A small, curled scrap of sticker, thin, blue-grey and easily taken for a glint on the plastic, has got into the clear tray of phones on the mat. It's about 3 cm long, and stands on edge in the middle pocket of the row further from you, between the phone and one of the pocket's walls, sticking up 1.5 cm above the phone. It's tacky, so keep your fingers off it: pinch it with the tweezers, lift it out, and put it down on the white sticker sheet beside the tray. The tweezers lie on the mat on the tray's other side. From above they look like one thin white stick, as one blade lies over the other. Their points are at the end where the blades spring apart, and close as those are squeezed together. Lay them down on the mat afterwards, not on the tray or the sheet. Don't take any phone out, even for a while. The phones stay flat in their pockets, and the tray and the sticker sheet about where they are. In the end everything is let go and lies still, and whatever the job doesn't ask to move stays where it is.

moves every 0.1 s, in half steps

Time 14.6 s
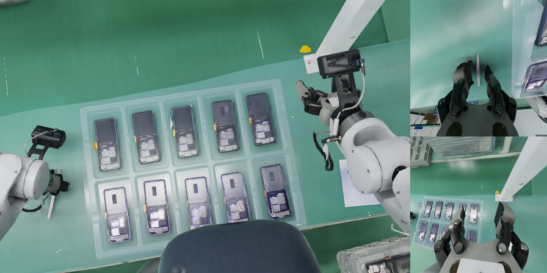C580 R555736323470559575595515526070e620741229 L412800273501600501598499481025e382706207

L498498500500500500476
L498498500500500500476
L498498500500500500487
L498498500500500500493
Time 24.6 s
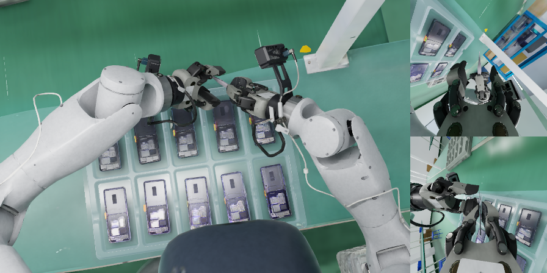C580 R513755323427550547567567533004e599754233 L507756325570564531524438575050e406710250

L433474489509504511500e455452478
L417470485517512523500
L410484482526520532500
L408498479531524539500
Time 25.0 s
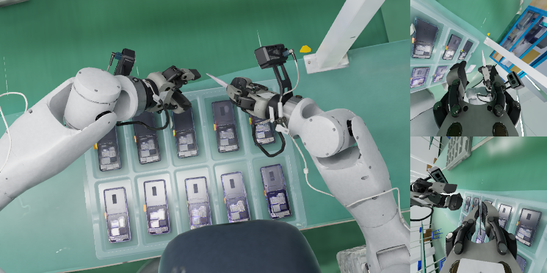C580 R513755323427550547567567533004e599754233 L492752321563571533542434562050e397701244

L408518475531524541500
L410526476531524539500
L413534474529524538500
L415536474529524540500
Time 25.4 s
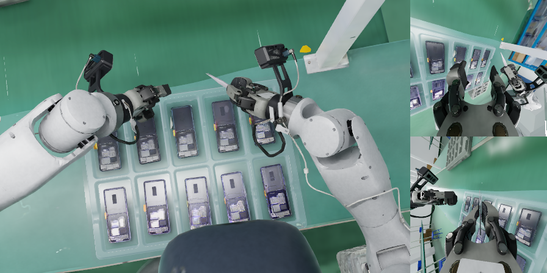C580 R513755323427550547567567533004e599754233 L475757317548578540570439536050e389695236

L417538473529524538500
L417538473529524538500
L413540472531524539500
L415538470531524539500
